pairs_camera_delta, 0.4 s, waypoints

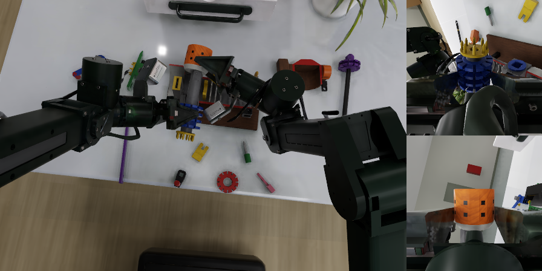R -4 -151 613, -88 -47 9, 8 3 100, 53. L -37 -45 599, 82 -2 58, -57 -9 81, 56. Camera 773, 0 -24 -97

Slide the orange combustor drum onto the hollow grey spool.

R: position x=+1 y=+1 z=+0 rotation rx=+0.0 ry=+0.0 rz=+0.1 grip=-41 | L: position x=-3 y=-6 z=+1 rotation rx=+1.1 ry=-0.7 rz=-0.9 grip=-41
